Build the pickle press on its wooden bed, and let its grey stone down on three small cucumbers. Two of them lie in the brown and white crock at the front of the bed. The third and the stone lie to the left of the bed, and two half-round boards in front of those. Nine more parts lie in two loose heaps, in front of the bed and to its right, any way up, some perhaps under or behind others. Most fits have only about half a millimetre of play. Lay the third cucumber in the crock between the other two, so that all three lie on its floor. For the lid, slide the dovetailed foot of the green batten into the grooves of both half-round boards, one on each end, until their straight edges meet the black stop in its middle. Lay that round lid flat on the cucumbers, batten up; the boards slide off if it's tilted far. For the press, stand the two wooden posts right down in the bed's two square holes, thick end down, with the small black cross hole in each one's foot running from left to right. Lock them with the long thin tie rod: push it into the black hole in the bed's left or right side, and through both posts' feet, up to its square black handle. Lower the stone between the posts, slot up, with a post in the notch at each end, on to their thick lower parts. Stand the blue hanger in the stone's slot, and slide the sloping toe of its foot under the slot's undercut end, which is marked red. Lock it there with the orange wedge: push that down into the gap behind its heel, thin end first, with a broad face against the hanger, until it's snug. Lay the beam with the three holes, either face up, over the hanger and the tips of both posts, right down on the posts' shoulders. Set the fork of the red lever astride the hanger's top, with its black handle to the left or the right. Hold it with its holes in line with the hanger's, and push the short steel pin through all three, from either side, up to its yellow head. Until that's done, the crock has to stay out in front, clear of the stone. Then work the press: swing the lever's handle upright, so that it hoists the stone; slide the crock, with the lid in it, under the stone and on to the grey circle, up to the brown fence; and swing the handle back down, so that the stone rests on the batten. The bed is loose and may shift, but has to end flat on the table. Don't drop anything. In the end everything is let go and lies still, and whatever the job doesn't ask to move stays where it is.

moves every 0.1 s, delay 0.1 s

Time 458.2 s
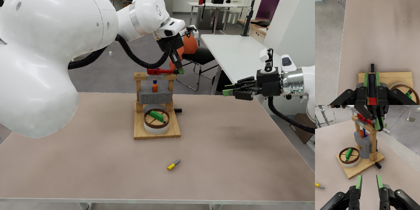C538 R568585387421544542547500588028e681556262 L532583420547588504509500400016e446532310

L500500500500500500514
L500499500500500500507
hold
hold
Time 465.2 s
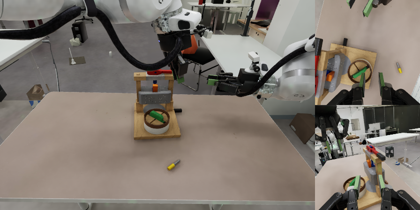C538 R554582403402499521521507598034e606507296 L524572379524597506537496407030e429511286

R489496513502493510500 L494508470498493505500
R489496514502494510500 L496509470498493505500
R489499515502494510500 L496508472498493505500
R488497514502493511500 L495511471498493505500
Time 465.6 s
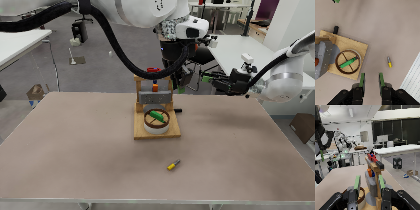C538 R550580408402483512511506599034e603514310 L522576367516599505546497411030e421508284

R490496513502494510500 L497512473498494504500
R490498514502494510500 L497519481499495503500
R488496513502493510500 L496527485499495503500
R488497513502493510500 L498528486499496502500
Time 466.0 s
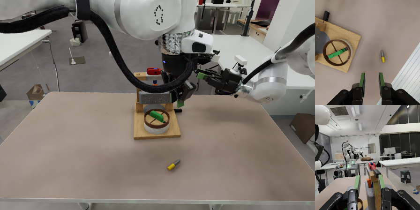C538 R546579413405469504503504600034e601522321 L521582357511599503552497415030e418507283

R489499514501494510500 L499526488499497502500
R490496513501494510500 L498527490499497502500
R489496513502493509500 L498530490500497502500
R493499508501496505500 L500531489500496502500
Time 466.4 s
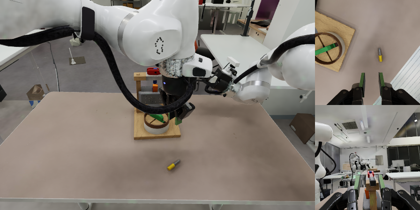C538 R541578419412454493492500600034e599532332 L520597351507600502555498417030e418507282

R498500503 L499530489499496502500
R501498499 L499529490499497502500
R499498499 L500530490500497501500
R497501499 L500529490500496502500
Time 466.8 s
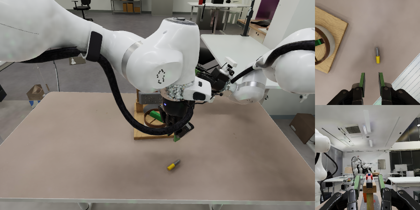C538 R541577420412452493492500600034e599536334 L519608346504600501558499419030e421508281

L500527490499496502500
L500516496
L501512497
L499512497499498500500
